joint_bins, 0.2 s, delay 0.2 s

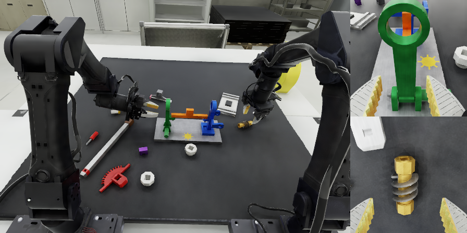R joints 1 118 83 -52 -2 71, 398 -259 60, 7 3 -100, -94 -34 -8, 52. L joints 4 123 68 -33 75 89, 360 107 101, 3 -96 -26, -100 -2 -1, 35. Camera -155 38 522, 76 -1 -65, 2 -100 4

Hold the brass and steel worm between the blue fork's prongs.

129 131 126 133 128 128 151 128 128 128 128 128 128 105
